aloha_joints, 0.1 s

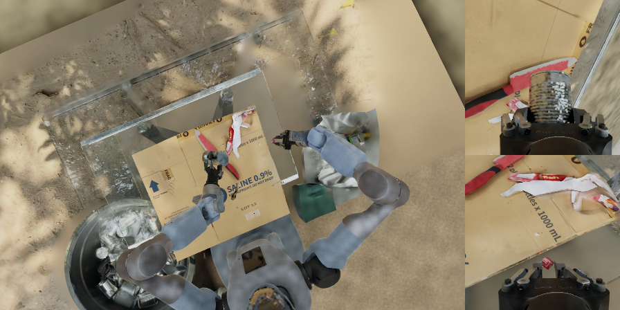R joints -111 -43 33 92 83 4 -30, 481 -314 35, 24 43 -87, 87 -50 0, 20. L joints 119 75 -63 -117 88 -10 37, 522 -10 105, 67 -33 -66, 74 28 61, 70. Camera 437 -67 1380, 5 -2 -100, -40 -92 0
[2.079, 1.301, -1.105, -2.044, 1.529, -0.177, 0.651, 0.68, -1.941, -0.747, 0.583, 1.614, 1.454, 0.074, -0.516, 0.20]

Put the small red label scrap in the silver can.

[2.079, 1.301, -1.105, -2.044, 1.529, -0.177, 0.651, 0.48, -1.935, -0.745, 0.582, 1.614, 1.456, 0.075, -0.517, 0.00]
